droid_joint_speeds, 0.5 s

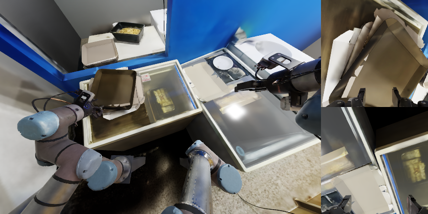R joints 45 -128 111 -94 -71 -40, 366 -364 416, 47 -1 -88, 1 100 -1, 88. L joints 72 -137 145 -137 -72 44, 367 410 269, 67 10 -73, 59 53 61, 45. Camera 99 15 749, 46 2 -89, 2 -100 -1

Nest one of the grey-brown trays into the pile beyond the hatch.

[0.00, 0.00, 0.00, 0.00, 0.00, 0.00, 0.00, 0.11, 0.07, 0.20, -0.39, -0.08, 0.45, 0.54]
